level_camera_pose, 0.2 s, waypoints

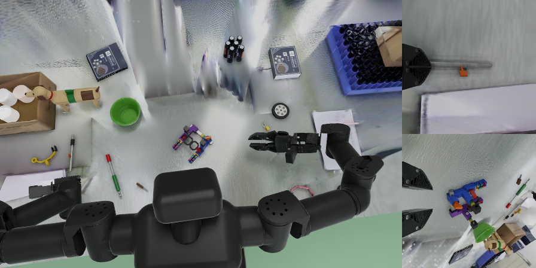R 220 1086 306, -88 46 14, -23 -65 72, 30. L -635 1190 73, -47 87 -12, -24 0 97, 0. Camera 1224, -1 96 30, 100 1 0
R555772326412546514477435572030 L341797268453587488476500597000

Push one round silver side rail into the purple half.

R555772326412546514478435572031 L342798267453587488477501597000
